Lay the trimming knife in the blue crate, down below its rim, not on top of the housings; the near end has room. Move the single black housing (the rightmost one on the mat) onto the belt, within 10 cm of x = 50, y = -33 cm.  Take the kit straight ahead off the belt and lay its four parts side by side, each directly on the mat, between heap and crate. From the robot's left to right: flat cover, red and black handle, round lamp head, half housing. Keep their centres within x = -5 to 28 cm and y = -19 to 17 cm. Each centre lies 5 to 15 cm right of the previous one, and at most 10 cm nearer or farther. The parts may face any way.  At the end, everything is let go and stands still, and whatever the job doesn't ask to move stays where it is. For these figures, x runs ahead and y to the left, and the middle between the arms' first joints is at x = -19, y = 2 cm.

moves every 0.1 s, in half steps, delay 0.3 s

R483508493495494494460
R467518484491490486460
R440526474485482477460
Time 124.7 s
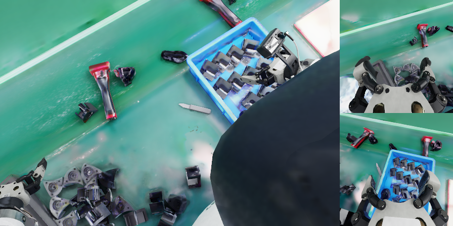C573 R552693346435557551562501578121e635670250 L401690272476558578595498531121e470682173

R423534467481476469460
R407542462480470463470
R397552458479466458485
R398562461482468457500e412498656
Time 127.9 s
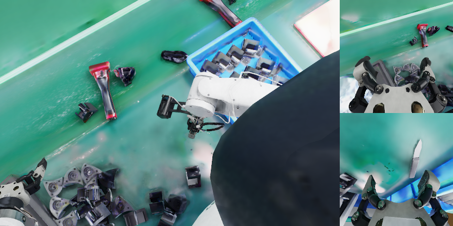C573 R518747316500600500528500596120e595674303 L401690272476558578595498531121e470682173

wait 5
R503502502
R509504504
R513506507
R509504504e511476525
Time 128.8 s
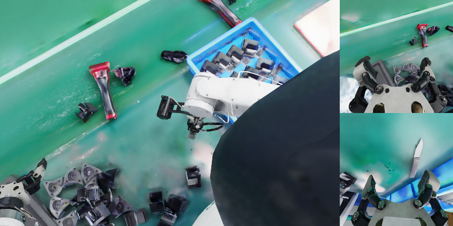C573 R518747316500600500527500596120e594674303 L401690272476558578595498531121e470682173

R506506502e508472530
R507506510
R508510506
R508506503
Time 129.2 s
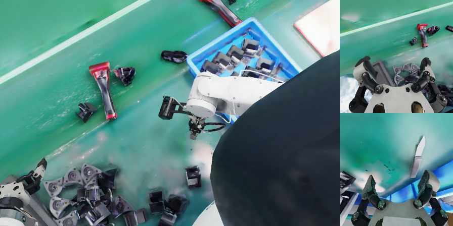C573 R519748316500600499527501596120e595672305 L401690272476558578595498531121e470682173

R506508502e503480520
R503512500e499478522
R504512508
R504508505
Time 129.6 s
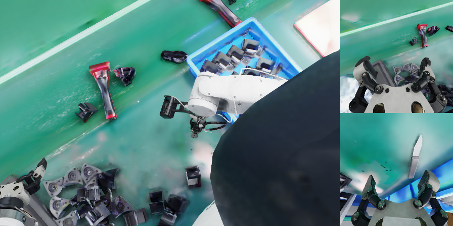C573 R520749316499600499527501596120e596669308 L401690272476558578595498531121e470682173

R502508501
R500510500e498486513
R500512500e495484516
R504508508
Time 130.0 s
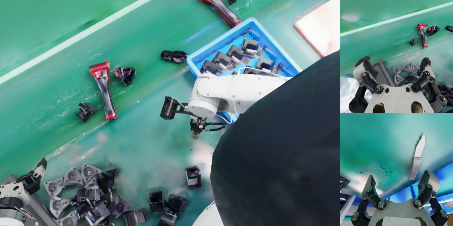C573 R520751317500600500527500596120e595667310 L401690272476558578595498531121e470682173

R503510507
R500510503
R500510500
R501512498e497490510
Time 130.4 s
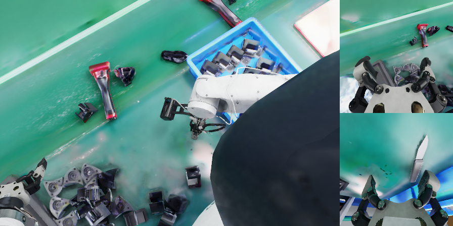C573 R520753317500600500527500596120e594666312 L401690272476558578595498531121e470682173

R503514500e496488512
R500500500
R500500500
R500500500
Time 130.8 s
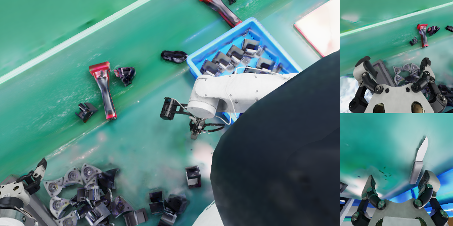C573 R520754317500600500527500596122e594665312 L401690272476558578595498531121e470682173

hold
R500494500
R500488500
R500490500
R502496501
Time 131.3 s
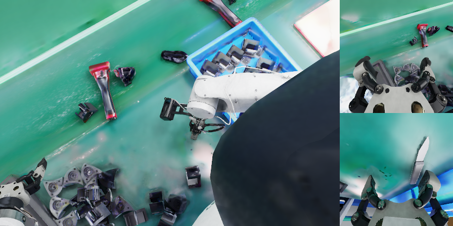C573 R520754317500600500527500596121e593664313 L401690272476558578595498531121e470682173

hold
hold
hold
hold
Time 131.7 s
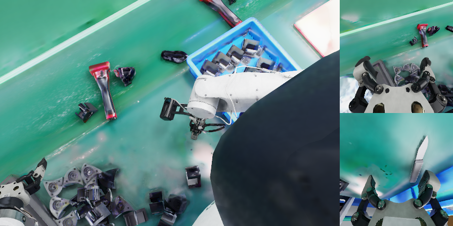C573 R520752316500600500527500596121e594664313 L401690272476558578595498531121e470682173

R499492502500500500460
R500486500500500500460
R499488502500500500460
R498496499500500500460
R500500500500500500460
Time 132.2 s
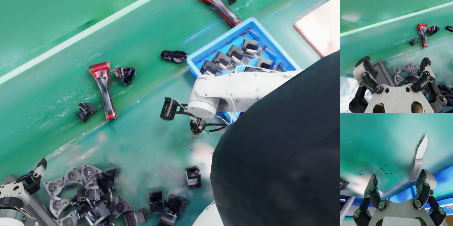C573 R520751317500600500527500596088e594663314 L401690272476558578595498531121e470682173

R498500499500500500460
R498500499500500500460
R500500497499500502468
R501500498500500500484
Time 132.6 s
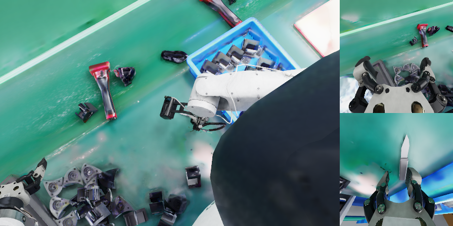C573 R520750317500600500527500596032e594663314 L401690272476558578595498531121e470682173

R500502500500500500484
R500502500500500500484
hold
hold
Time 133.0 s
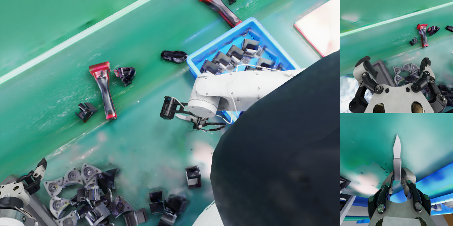C573 R520750317500600500527500596017e595663314 L401690272476558578595498531121e470682173

hold
R500478500
R500458500
R501424506
R504402508500498500490
R536394511498488503490e550432534
R569396513496478505490e581416529
R608426521497472500490
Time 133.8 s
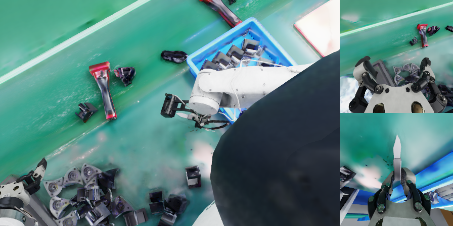C573 R522738316501600499527501596017e600657316 L401690272476558578595498531121e470682173

R622450519494468501490
R633474517493466500490
R636486517493466500490
R638500514491468499490
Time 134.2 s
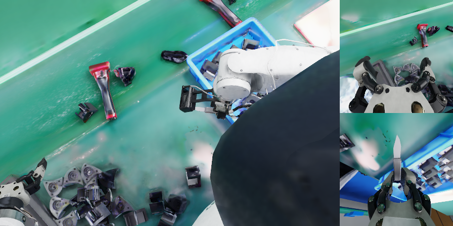C573 R540723318500600494506506600017e616644317 L401690272476558578595498531121e470682173

R641506513492468497490
R641510513494468495490
R641512510492466494490
R638514511492468494490
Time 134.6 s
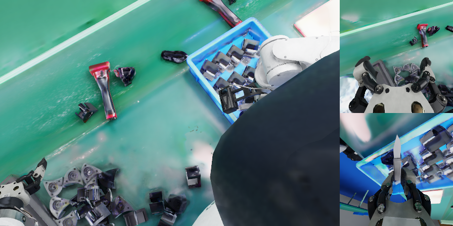C573 R567722321501599488479512597017e635631309 L401690272476558578595498531121e470682173

R637514512492470494490
R620516508492474494490
R606516507495478494490
R581518504496484495490
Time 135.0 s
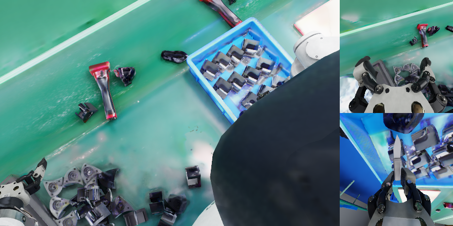C573 R594725324507598483454518587017e644620300 L401690272476558578595498531121e470682173

R572522500495486494490
R544524494496492495490
R525524493
R505514496
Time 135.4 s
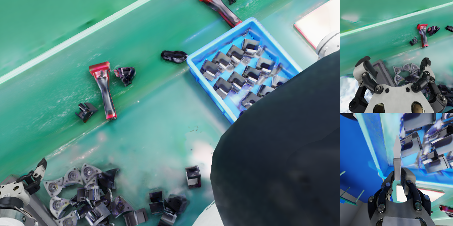C573 R610729325512598481443522579017e646614297 L401690272476558578595498531121e470682173

R501506498
hold
hold
hold
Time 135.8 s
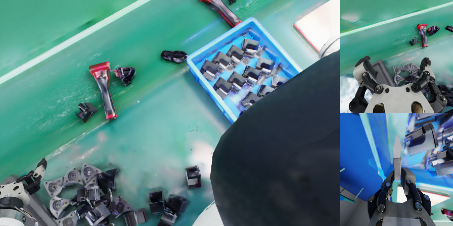C573 R613731324514597481443524579017e645615298 L401690272476558578595498531121e470682173

hold
R500514507
R496528512
R498544503
R502554497
R507554490
R507550487
